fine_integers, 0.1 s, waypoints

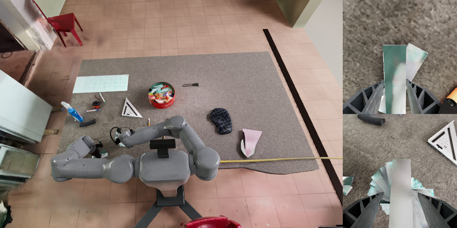R 312 315 159, 44 36 -82, 63 -77 0, 49. L 219 527 20, 1 0 -100, -78 -63 -1, 30. Camera -194 -40 1360, 49 0 -87, -5 -100 -2
31188,31536,15889,-26547,-9490,-8344,4932,21857,52665,1992,-28291,13494,-78,3023

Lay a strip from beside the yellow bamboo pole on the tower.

31226,30404,17928,-26522,-9452,-8440,4978,21709,52324,5746,-28384,13432,-101,0
